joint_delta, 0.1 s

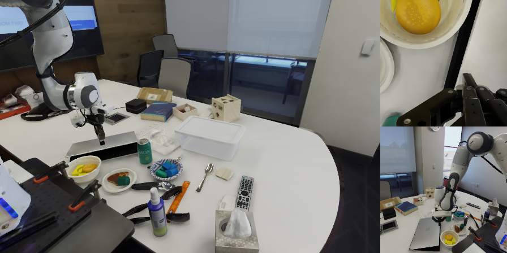R joints 19 38 3 -132 -11 169 56, 449 205 105, -2 1 -100, 41 91 0, 0. Camera -45 -646 659, 73 49 -48, 54 -84 -3

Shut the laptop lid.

R528559478538497531515500
